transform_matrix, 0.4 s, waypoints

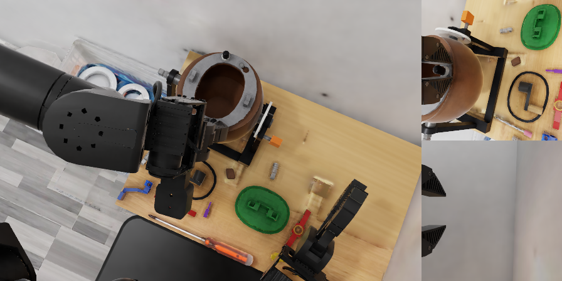R 383 -225 200, 86 -11 50, 47 -17 -86, 44. L 376 72 214, 43 -10 -90, -13 98 -18, 19. Camera 211 -4 884, 21 9 -97, 42 -91 0
right matrix: -0.180 0.474 0.862 0.383 -0.979 -0.171 -0.111 -0.225 0.095 -0.864 0.495 0.200; gripper: 0.044
left matrix: -0.892 -0.134 0.432 0.376 -0.196 0.975 -0.103 0.072 -0.407 -0.177 -0.896 0.214; gripper: 0.019

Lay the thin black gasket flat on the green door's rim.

right matrix: -0.176 0.481 0.859 0.383 -0.979 -0.177 -0.101 -0.225 0.103 -0.858 0.503 0.200
left matrix: -0.891 -0.132 0.434 0.374 -0.196 0.975 -0.104 0.076 -0.410 -0.177 -0.895 0.239; gripper: 0.017
